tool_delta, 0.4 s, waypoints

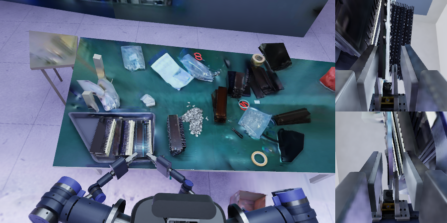R -97 1255 504, -79 9 60, 2 99 -13, 18. L -179 1248 500, 71 9 70, -1 -99 14, 19. Camera 1339, 2 83 56, 100 -2 0

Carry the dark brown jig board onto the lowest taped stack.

R499500498491501492521 L501500499507501509520
